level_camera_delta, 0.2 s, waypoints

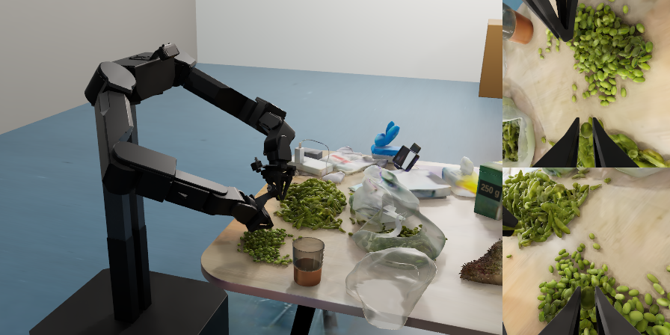R 51 738 1543, 60 63 49, 38 32 -87, 14. L 90 703 1663, 6 83 -55, -65 45 62, 13. Camera 818, 0 34 94, 100 0 0

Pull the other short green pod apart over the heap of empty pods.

R505481509496500504498 L519493524506499498499
